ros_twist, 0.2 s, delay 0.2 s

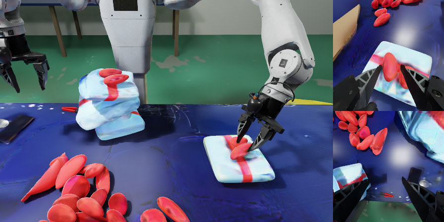R 346 -276 232, 11 5 -99, 1 -100 -5, 81. L 457 391 101, 30 -41 -86, -89 -44 -10, 52. Camera 968 153 597, -81 0 -59, -1 100 0

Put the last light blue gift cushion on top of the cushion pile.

right_twist: {linear: {x: 0.000, y: 0.000, z: 0.000}, angular: {x: 0.00, y: 0.00, z: 0.00}}
right_gripper: {position: 0.082}
left_twist: {linear: {x: 0.004, y: -0.010, z: -0.021}, angular: {x: 0.00, y: 0.00, z: 0.00}}
left_gripper: {position: 0.053}
